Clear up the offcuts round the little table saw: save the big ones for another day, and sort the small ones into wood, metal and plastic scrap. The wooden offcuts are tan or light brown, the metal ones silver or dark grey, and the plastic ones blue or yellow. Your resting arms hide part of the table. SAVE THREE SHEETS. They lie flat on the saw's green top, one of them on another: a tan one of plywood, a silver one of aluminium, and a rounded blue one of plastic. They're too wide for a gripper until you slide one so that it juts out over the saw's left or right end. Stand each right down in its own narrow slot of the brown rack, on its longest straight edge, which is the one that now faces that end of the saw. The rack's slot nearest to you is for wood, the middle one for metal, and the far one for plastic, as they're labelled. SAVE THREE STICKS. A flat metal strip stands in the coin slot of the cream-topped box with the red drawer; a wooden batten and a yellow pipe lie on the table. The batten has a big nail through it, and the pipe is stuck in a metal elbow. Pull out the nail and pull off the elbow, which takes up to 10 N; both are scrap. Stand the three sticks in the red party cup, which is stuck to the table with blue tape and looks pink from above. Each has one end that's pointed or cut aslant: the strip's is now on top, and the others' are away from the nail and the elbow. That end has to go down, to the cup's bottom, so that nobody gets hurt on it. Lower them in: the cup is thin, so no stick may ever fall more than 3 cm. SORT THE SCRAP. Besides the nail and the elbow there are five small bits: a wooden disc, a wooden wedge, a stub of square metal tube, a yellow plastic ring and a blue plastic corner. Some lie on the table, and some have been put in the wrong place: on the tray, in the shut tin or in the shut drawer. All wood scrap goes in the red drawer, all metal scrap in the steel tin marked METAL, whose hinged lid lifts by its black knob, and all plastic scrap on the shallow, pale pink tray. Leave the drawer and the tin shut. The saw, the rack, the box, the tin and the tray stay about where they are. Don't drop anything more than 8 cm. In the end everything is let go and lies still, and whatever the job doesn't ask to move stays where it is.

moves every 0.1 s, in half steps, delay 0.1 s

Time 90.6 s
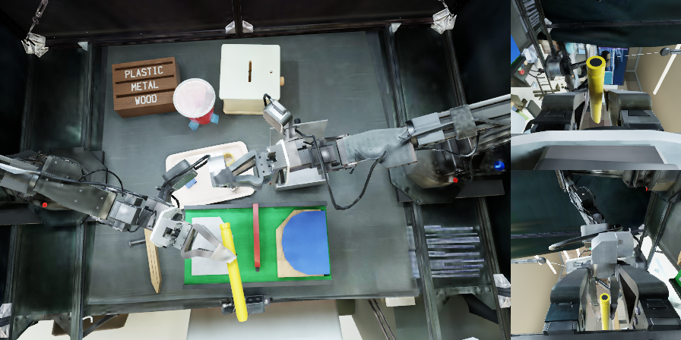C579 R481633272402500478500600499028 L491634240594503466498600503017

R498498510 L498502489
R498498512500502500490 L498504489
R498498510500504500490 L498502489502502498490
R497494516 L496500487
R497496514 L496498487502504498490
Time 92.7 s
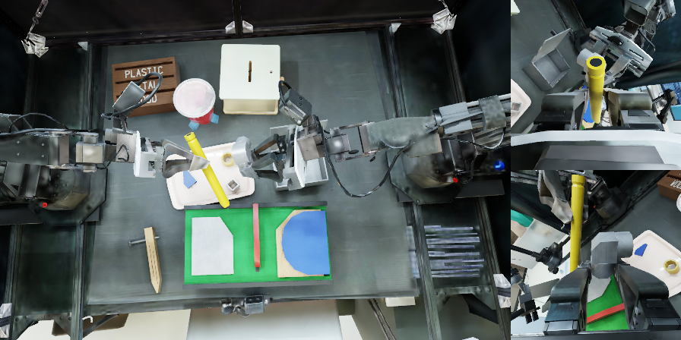C579 R493651283408538490513553584028 L476640288590543513456577546016

R544554517568472475490 L455522654538456544490
R542548515562470474490 L453524652537454550490
R538540514556470475490 L453524652536452554490
R538544516557466473490 L452520649534452556490
R538544516557462473490 L450518647532450555490
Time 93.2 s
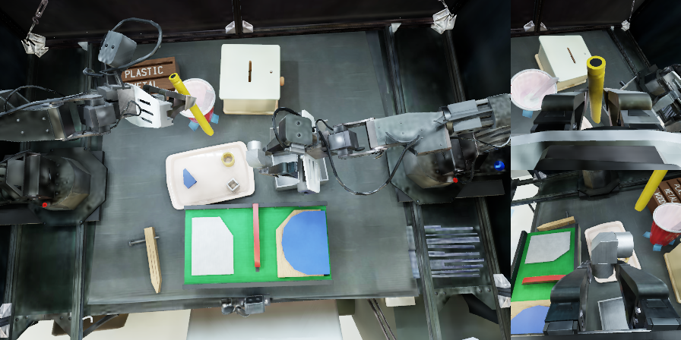C579 R502662287420560494492500600028 L466644320559561553419542541016

R538544516553460470490 L452518627525454550490
R538544516551458469490 L456518607520460545490
R538548516547454467490 L468524567513476529490
R538552516546452464490 L478530536507486518490
R538550516540452463490 L487520516505494507490
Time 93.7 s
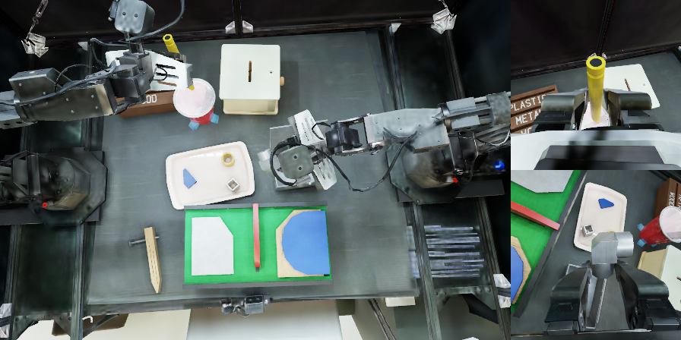C579 R510671290439579497453466582028 L460648339527565571404513524016

R538548514536450462490 L488514510503496507490
R540550512532446462490 L488510508
R540548512528446461490 L489510506
R540550514525446458490 L491508506
R540550514521444457490 L491508506
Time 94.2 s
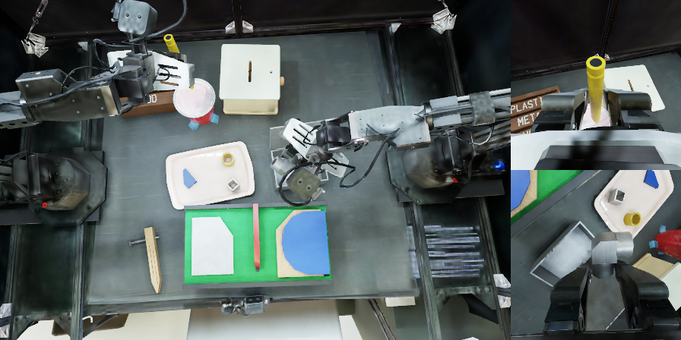C579 R518681294465594500414468541028 L460649339526565572404513523016

R536548511514448460490 L491508506
R535544509509456465490 L491508506
R528542504503474476490 L489508506
R522540500499490485490 L491506506
R515528499498498491490 L491506506
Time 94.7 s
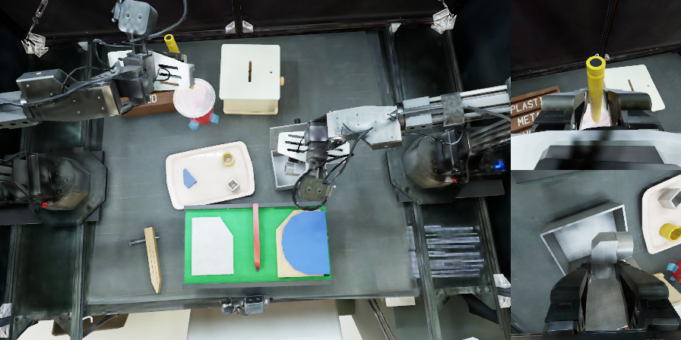C579 R524689296485599500402485510028 L460649339525565572403512523016

R515520499499500494490 L489508506
R513512496 L491508506
R513512496499502494490 L490508508
R513512496499502494490 L491508506
R513512496 L489508506
R513510496 L489508506
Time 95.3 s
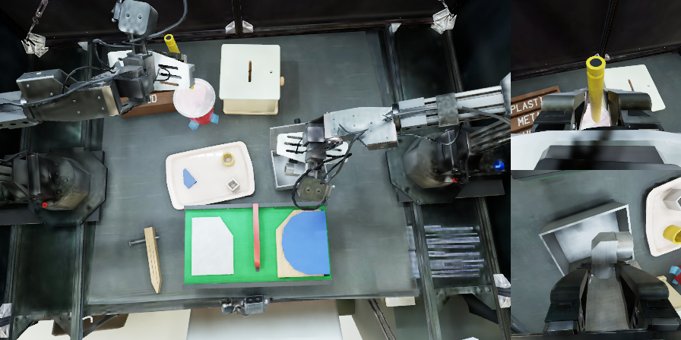C579 R524691296486599500402486510028 L460649339525565572403512523016

R513510496 L491506506
R513510496 L491508504
R513510496 L491506506
R511508496 L489506506
R513510496 L489508506
R513510496 L491508506
R511508496 L491508506
R515510499 L489506506
R513510496 L489508506
R513510495 L489508506
R513510495 L491508506
R511508496 L491508506
R513510496 L489508506
R512530492 L493512513495496507490
R511552486497500495490 L498518518487496512490
R511570488 L498542520485494513490
R511576488 L496564520485494515490
R512560490 L495558513489496512490
R514554491 L495560507496498507490
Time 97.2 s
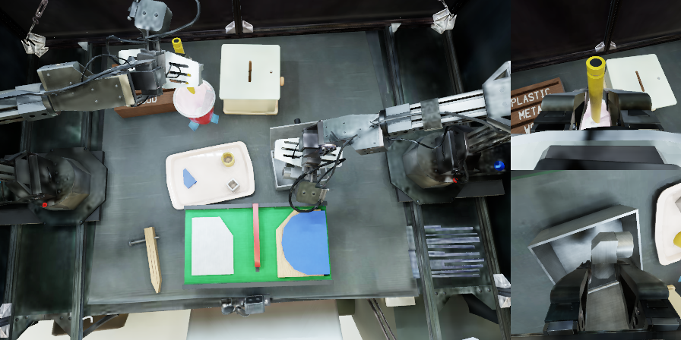C579 R523701296486599500402486510028 L461658341519574565402507520016

R514554491 L496572499
R514548491 L492566500
R516538491 L492570498
R516532491 L490580498
R516526491 L490566498
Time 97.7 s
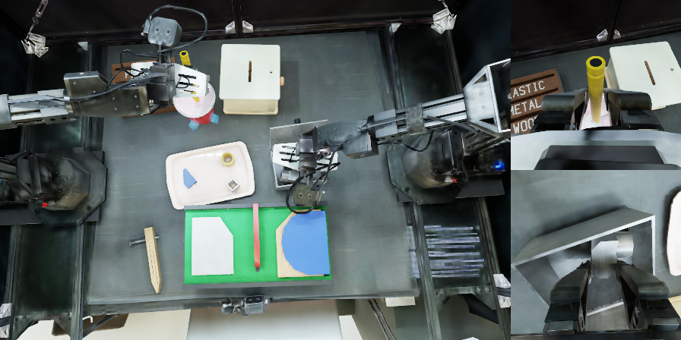C579 R522709296486599500402486510028 L461672341518574565402507519016

R518520491499500496514 L488564498
R520514492499500494509 L490562500
R518512491499500494507 L490562500499502504490
R518510491 L487544502
R518510491 L486538499
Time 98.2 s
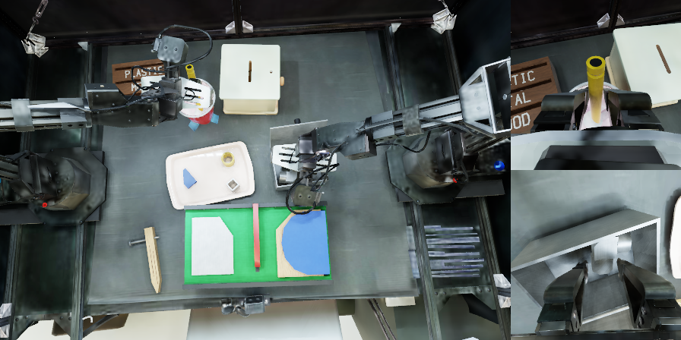C579 R522710296485599500402485510037 L461682341519574565402507521017

R518510493 L485536503
R518510493 L485534503
R518510493 L485530501
R518512493 L484526501499498506490
R518510493 L483526503
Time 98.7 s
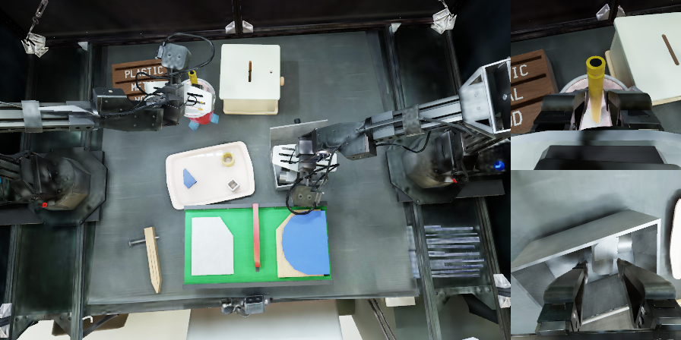C579 R522710296486599500402486510037 L462688341519574564402507521016

R516508493 L485524503
R513508495 L485526503
R515508495 L483522505
R513508495 L483516505
R515508495 L483510503
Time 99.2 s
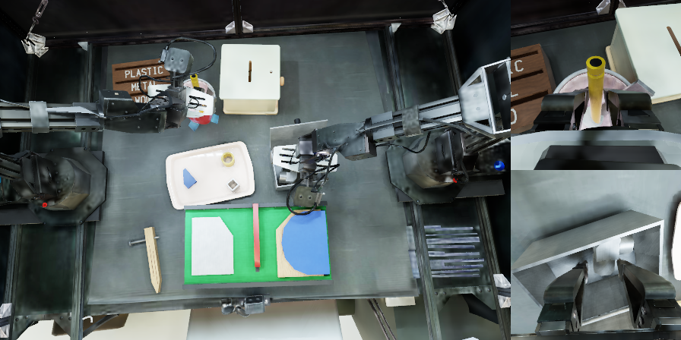C579 R523710295486599500401486510037 L462691340519575564403507521016

R511508494 L481508504
R513508495 L481508504
R511508494 L483506505
R513508495 L483506505
R513508495 L485506503
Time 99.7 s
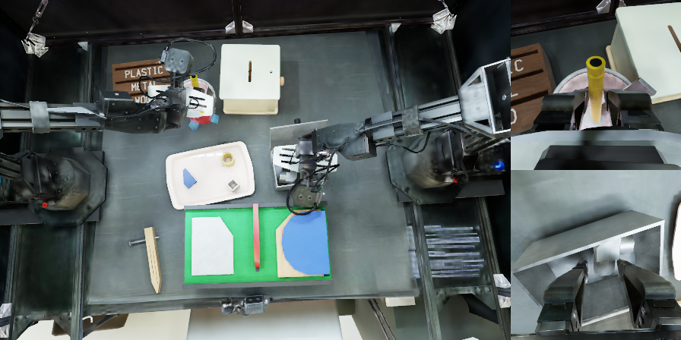C579 R523710295486599500401486510037 L462691340519575564403507521016

R513508496 L483508505
R513506495 L483506505
R511506494 L483506503
R513508495 L483506505
R515508495 L483506505
R513506495 L483506505
R511506496 L483506505
R513506495 L483508505
R513508496 L485504505
R511506496 L487504504
R513508495 L487506502
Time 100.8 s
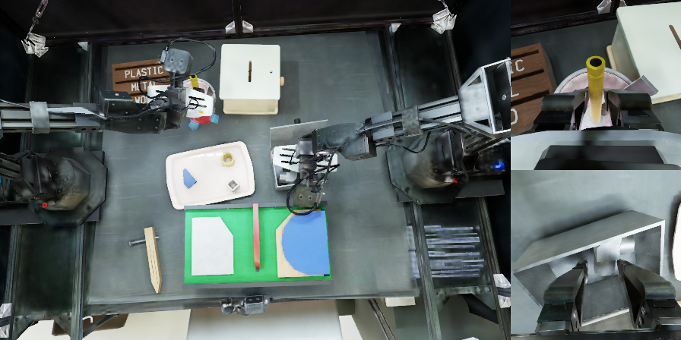C579 R523710295486599500401486510037 L461691341519575564402506521016

R511506494 L487504504
R511506494 L487506504
R513506496 L487504502
R513508495 L487504504
R513508495 L487506504
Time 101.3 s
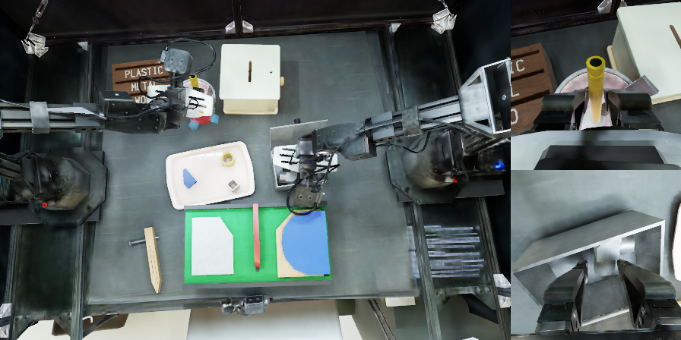C579 R523710295486599500401486510037 L461691341518575564402506521016

R511506494 L487504502
R511508494 L487506502
R511506494 L487506502
R511506496 L489504504
R513508496 L489504502
R511506494 L489504504
R513508495 L487506502
R506474499500502500500 L487506502500498502514
R497442504500504502500 L487506504500498502512
R499408504 L489504502500498502509
R502388502 L491502502
R512388500497514505500 L494500501
R518394502494526511500 L494500501
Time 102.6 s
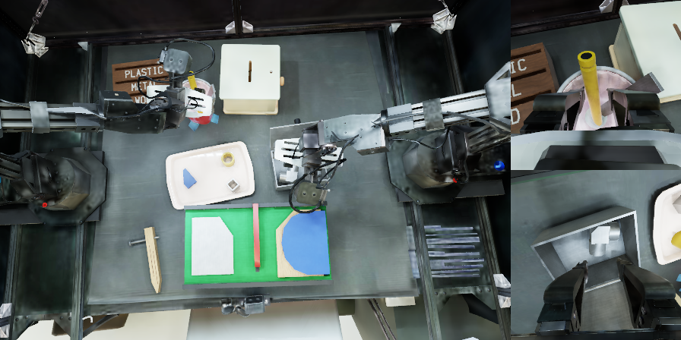C579 R524693295485599500402485512037 L460692341518575564402505521027

R530412502489548516500 L498472491500500498500
R541430500484562519500 L500446482502500498500
R547440499479568522500 L506424462497498493500
R547444497476568526500 L515416448494498491500
R543444498472566527500 L531438418479488484516
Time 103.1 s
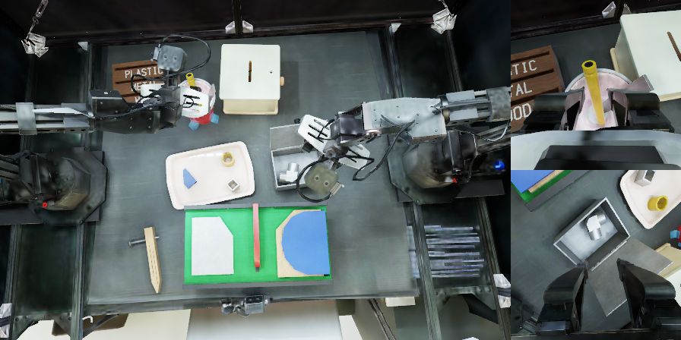C579 R531675296468595499421474556037 L459683336517576563402507518027

R541444498470564529500 L545464397464480478516
R541444500467564530500 L560490375451472478509
R539444500463562529500 L569502369445466479500
R537446499462558529500 L568526365443464489500
R537448499459556531500 L566536364444464497500
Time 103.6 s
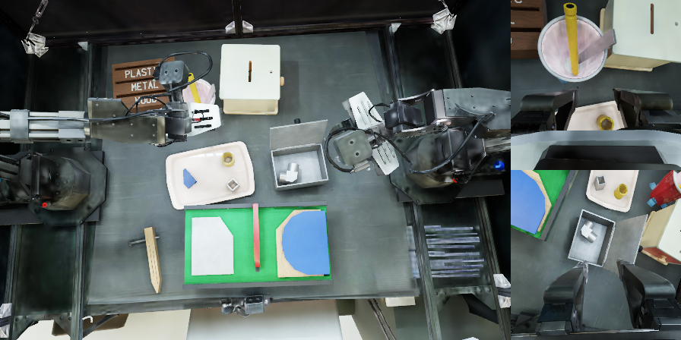C579 R538662295447585498460477589037 L469680315516589542403522492042

R533454498462548527500 L563552368446464505500
R529464498465540523500 L563560370445464509500
R519480498473528515500 L555560387453470513500
R510488500482518509500 L548554402459474512500
R504502501489510502500 L527542436476484509500
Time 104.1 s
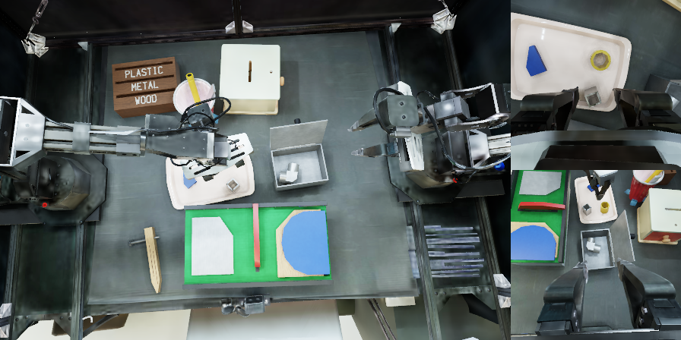C579 R545651295430571498493497600037 L481693290503600508409506459042

R500510500494506499500 L509532463489492504500
R500512500 L504514480
R498512500 L502506488
R498512500 L500502490
R498514500 L498500489
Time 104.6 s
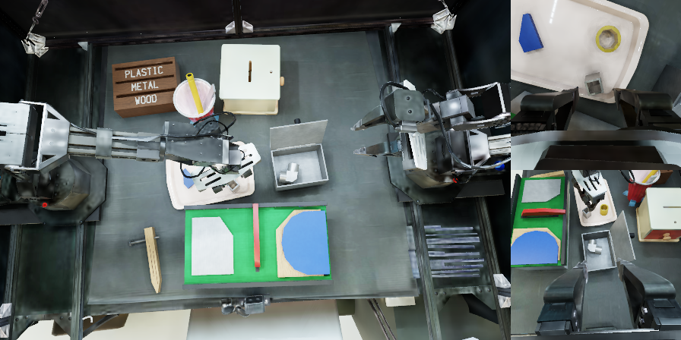C579 R545650295429570498497500600037 L484699284500600501412501453042

R498514500 L498500491
R498512500 L498500491
R498510500 L498500489
R498510500 L498500489
R498512500 L500498490
R498512500 L498498489
R498512500 L500500490
R498512500 L498500489
R498512500 L498498489
R502514523499512496500 L501516486
R505518548499522496500 L502536482498502502500
R516518593499542496500 L501550484
R523516627498558498500 L497556485
R523508629498560498500 L496548487
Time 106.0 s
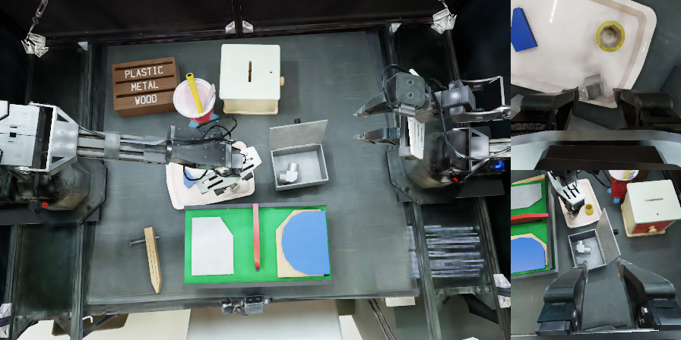C579 R547651305429570510514500599037 L484705284500600501412500453042

R520504614499552496500 L496540489
R511504576499534496500 L498524489500502500460
R506502552496524497500 L500510490500502500460
R501502527496512497500 L498504489500502500473
R497504514 L498500487500500500477
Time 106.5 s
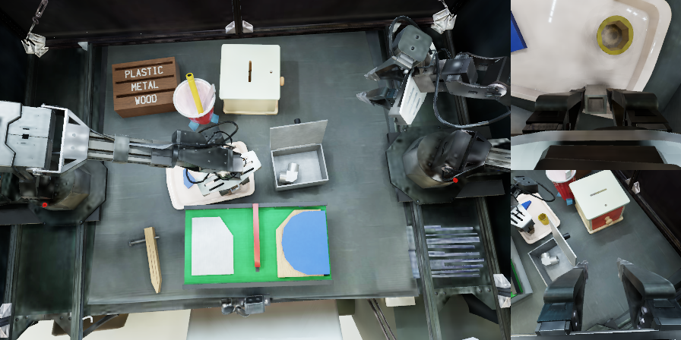C579 R551651325437571531544499590037 L484711284500600501412500453024

R495504505 L496502489500500502477
R495504503 L496502489500502502477
R494504501 L498500489
R493504503 L496502487
R493504503 L502470488498502498490
R495502503 L508440489499502496490
R493502503 L514416491499512494490
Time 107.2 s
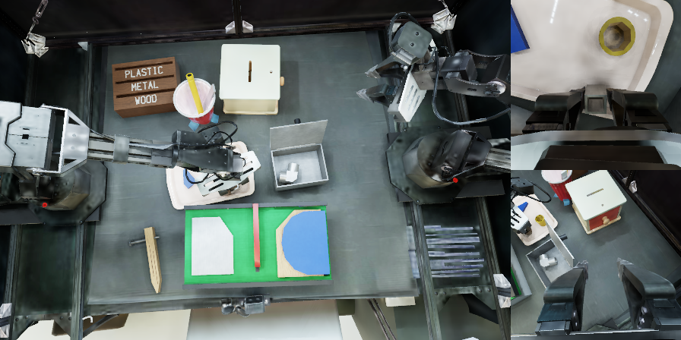C579 R551651325437571531544500590037 L483710284498600501412499453024

R495502503 L522402492502520490490
R495502503 L533420497504542491490
R495504503 L541440500508560489490
R495502503 L549450502510570490490
R496502501 L551458502512574490490
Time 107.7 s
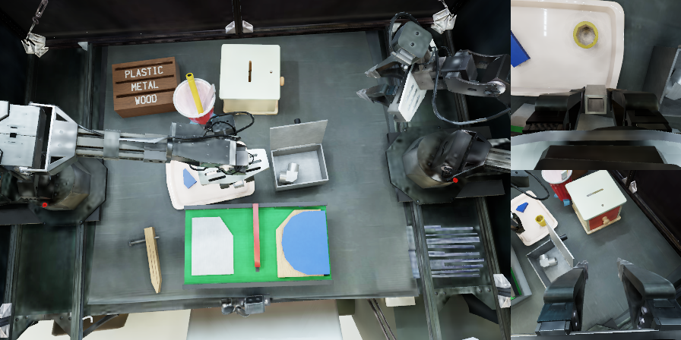C579 R551651325437571531544500590037 L489696285504600504401504486024

R496504501 L553462502514576493490
R496504501 L554458505514576493490
R496504501 L552460504516576493490
R495504503 L552458504518576493490
R495502503 L555460503520576494490
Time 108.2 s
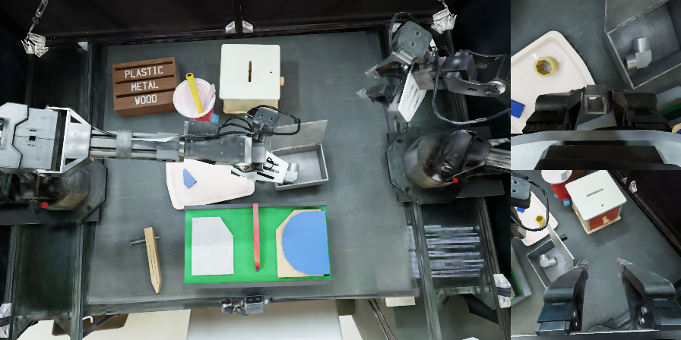C579 R551651325437571531544500590037 L499691288510599509408506540024

R493502503 L555462501519576496490
R496504501 L557466501521576496490
R496504501 L555470503521574498490
R496504501 L554472505523574498490
R496504501 L554476505522574500490
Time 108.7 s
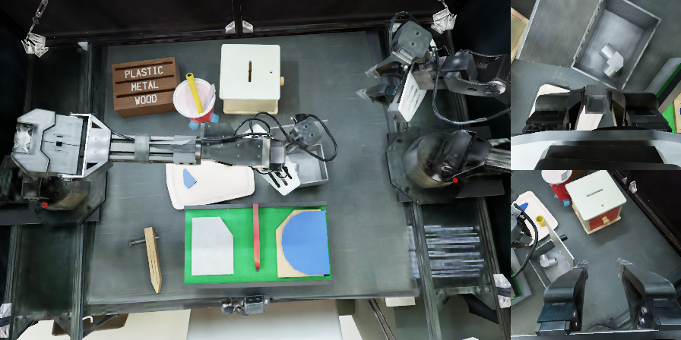C579 R551651325437571531544500590037 L509687291516598515447496585024

R496504501 L555478503524574501490
R495504503 L555480501524574503490
R495504503 L555478501526572503490
R496504501 L557478501526572503490
R496502501 L557478501526572503490
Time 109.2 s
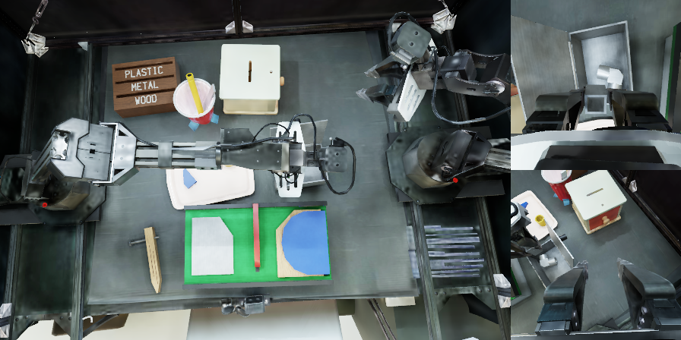C579 R551651325437571531544500590037 L521686295520595522510476597025

R496502501 L557476501526572503490
R496500501 L551480500524564503490
R496502501 L546482497522556502490
R496500501 L529492496513532498490
R496502501 L517502495505514497490
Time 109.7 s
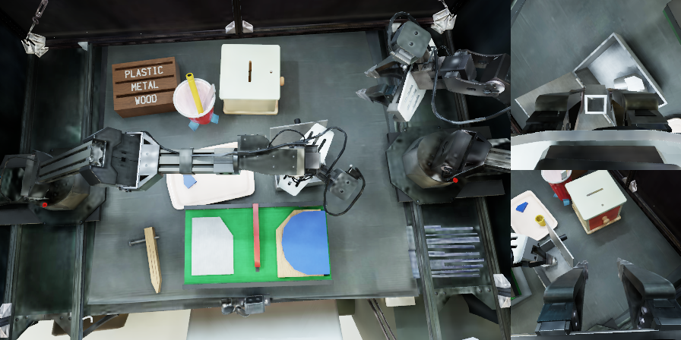C579 R551651325437571531544500590037 L529688298524593526551465578025

L512494492501506494490
L506492491
R496502501 L504486493
L504482491
L506478489
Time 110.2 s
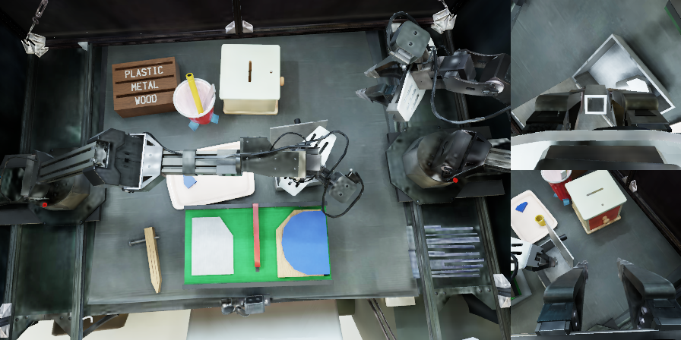C579 R551651325437571531544500590037 L530690298525593527554464576025

L504480493
L506478489
L504478491
L504478491
L506478489
L506478491
L506476491
L504476491
L506476491
L506478489
L506476489
L506476491
L506476491
L506478489
L506476491
L506476491
L512492492499502494490
L517510497500502492490
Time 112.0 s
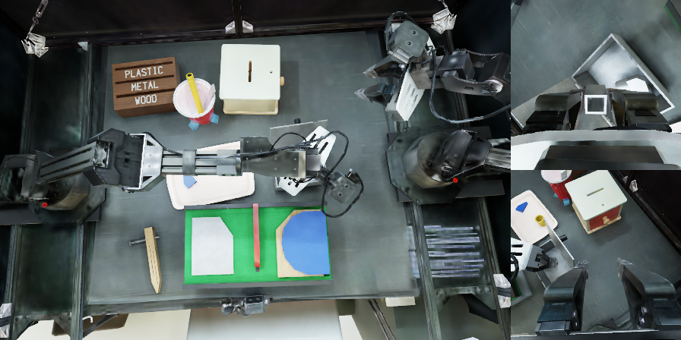C579 R551652326437572531544500590037 L530690298525593527554464576025

L518528502499502494490
L516534499
L512532502
L509512504
L509506506
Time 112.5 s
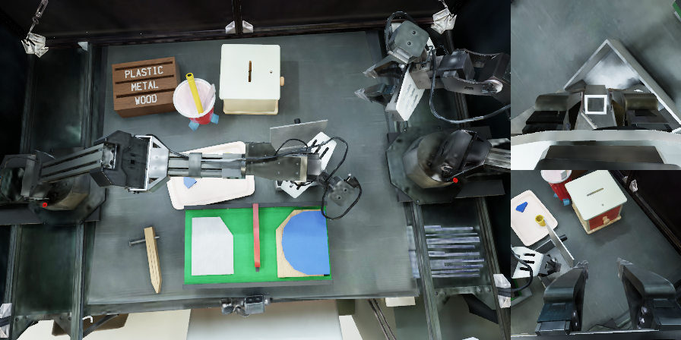C579 R551652326437572531544500590037 L533700298526593526556463574025

L509504506499498494490
L509504508499498494490
L507504505
L507500505
L507500505
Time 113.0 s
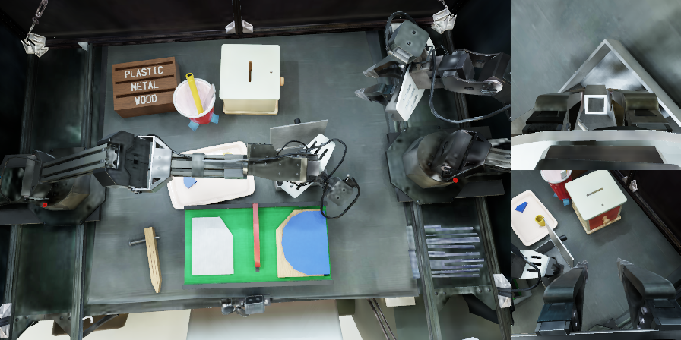C579 R551652326437572531544500590037 L533704298527593527555463574025

L507502505
L507500505
L505494503499498496514
L505486503499498496509
L505484503499498496506
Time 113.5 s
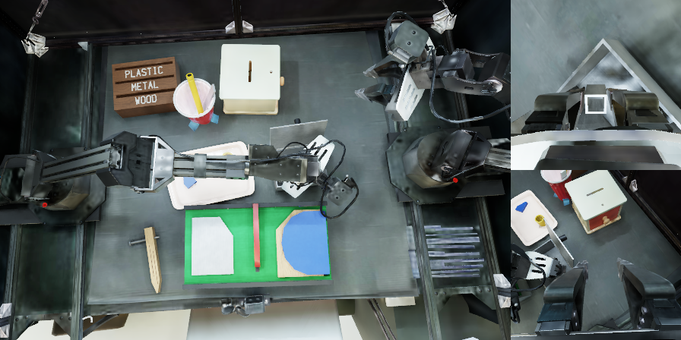C579 R551652326437572531544500590037 L534707299526593527556463574034

L506482501
L504482503
L506480499
L506480501
L506482501
L506478499
L504482499
L506480501
L506478501
L506480499
L506480501
L506480501
L506478499
L506478501499498494500
L506480499
L506480501
L507478497
L504480501
L506478501
L506478499
L506478499
L507476497
L507478497
L506478499
L505444495499498494500
L502410490498498491500
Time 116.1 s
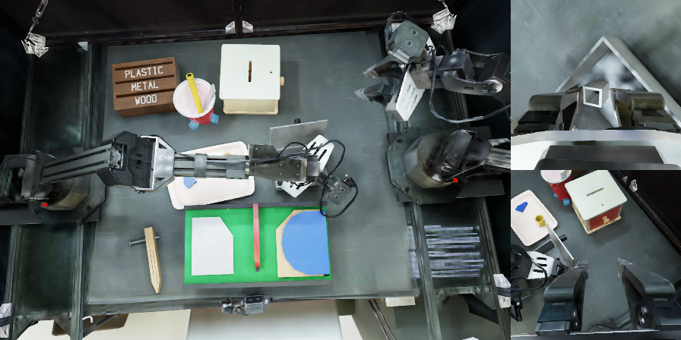C579 R551652326437572531544500590037 L533708299526593527555463574033

L500372482498500489500
L497342475496500487500
L471340463489484485500
L444356454480470486500
L420372443471454480512
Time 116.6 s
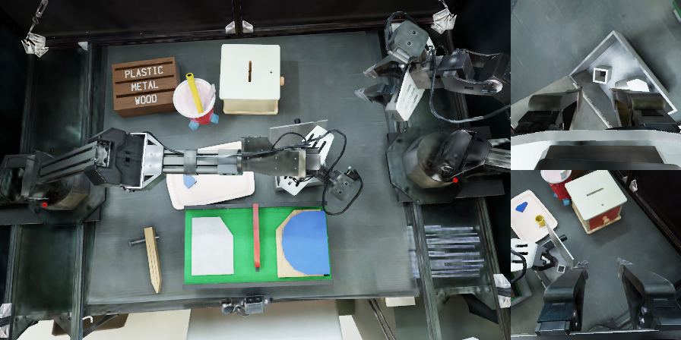C579 R551652326437572531544500590037 L527688297523594526546466582033

L402388439466442479512
L396414438464438478507
L394434438463436482500
L392464438464436487500
L392482439463434491500
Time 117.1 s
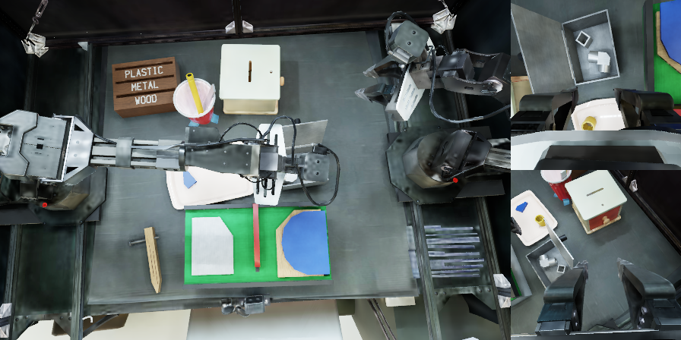C579 R551652326437572531544500590037 L507676287523596516499484599044

L394492440465434493500
L394498440465434493500
L394500440466434495500
L394502440466434495500
L392502439466432497500
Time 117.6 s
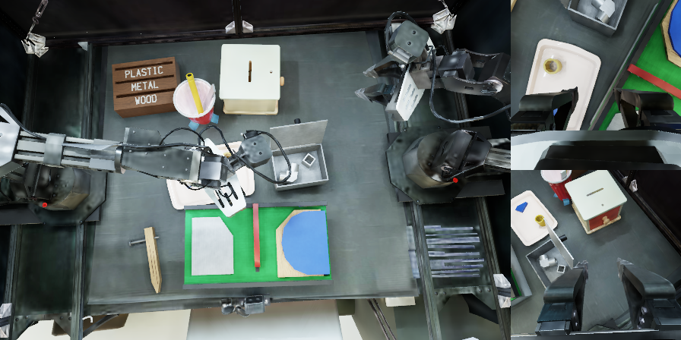C579 R551652326437572531544500590037 L480678275520598503441510580044

L392506439466432497500
L391508441465434499500
L391514441465434501500
L393532444468436508500
L391548443471438513500
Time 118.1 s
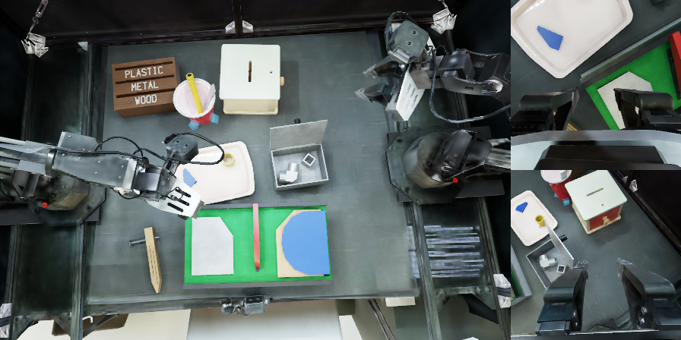C579 R551652326437572531544500590037 L456681264521597490407523530044

L393570446475440522500
L392586450480440531500
L401592456487450534500
L410594460491458535500
L442572474495476524500
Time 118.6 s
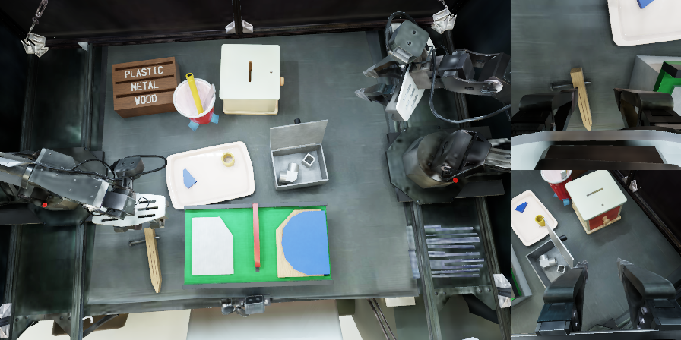C579 R551652326437572531544500590037 L434698255507599485401504484044

L468552487499490514500
L485528493499496506500
L491516494
L493510495
L491508496
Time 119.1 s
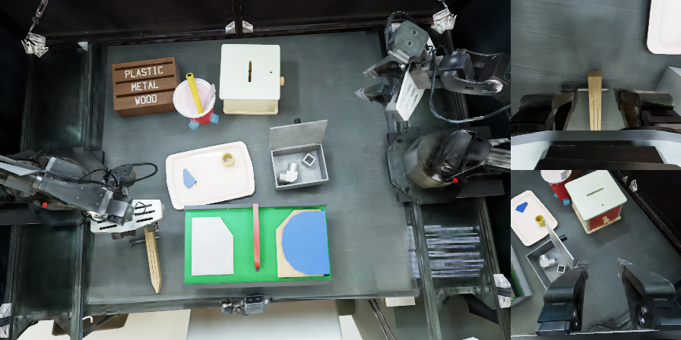C579 R551652326437572531544500590037 L431703253504599484402501479044

L491508496
L491508496
L493506496
L493506496
L491508496
L493506496
L493506496
L493506496
L493506496
R495500493510490502493 L493520495
R490504488520482504493 L491532492500502502500
R469502480536466505500 L491548492
R450502476548454504500 L489556492
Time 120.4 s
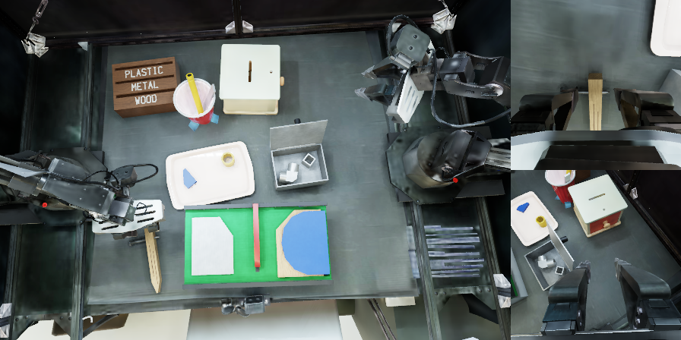C579 R549651325433566532536491593030 L431707253504599484402501479044

R438498475556450505500 L491554494
R435500479556452505500 L489546496
R433498478558452506500 L491530496499502504460
R433498476560454506500 L491516496499500504460
R431498470560454506500 L488508498499502504470
